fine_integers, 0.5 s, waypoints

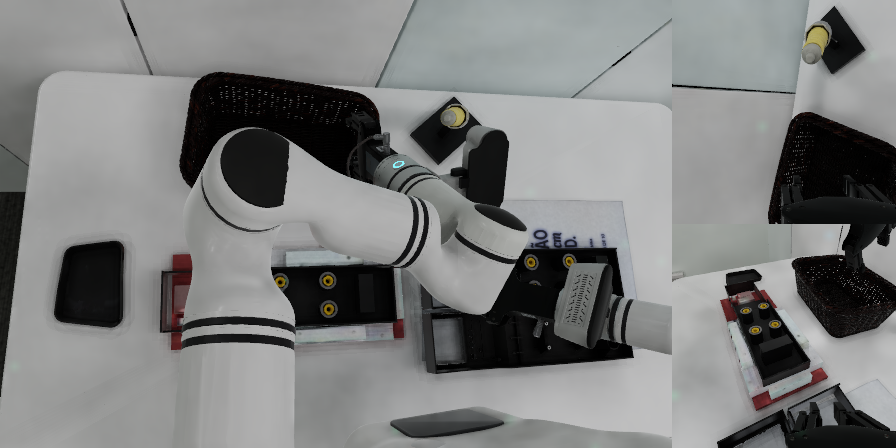R 216 -101 109, 28 65 -71, 92 -39 0, 16. L 414 78 191, 61 18 -77, -77 -12 -63, 45. Camera 148 208 858, 22 -14 -97, -4 -99 14
21586,-10114,10905,-21475,-14176,-8847,1551,41386,7768,19148,-19383,16185,-5071,4548

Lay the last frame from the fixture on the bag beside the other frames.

22287,-7677,10979,-24108,-11917,-7450,2178,39857,13032,18096,-23576,13057,-4788,4600
